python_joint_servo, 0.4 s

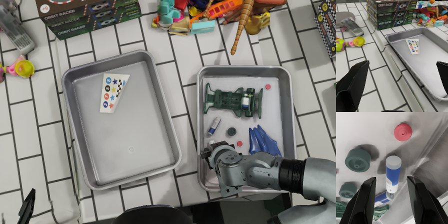R joints -110 -86 113 -50 -41 -12 53, 197 -136 19, 30 4 -95, -16 99 0, 33. L joints 8 44 98 -44 -35 86 -83, 151 287 176, 91 -34 -25, -34 -94 7, 82. Camera 159 -17 779, 18 -2 -98, -10 -100 0
right.servo_j([-1.918, -1.503, 1.974, -0.868, -0.712, -0.208, 0.927])
right.gripper.move(0.033)
left.servo_j([0.131, 0.760, 1.713, -0.770, -0.608, 1.497, -1.455])
left.gripper.move(0.082)

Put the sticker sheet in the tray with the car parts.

right.servo_j([-2.059, -1.660, 1.941, -0.794, -0.615, -0.458, 0.877])
right.gripper.move(0.034)
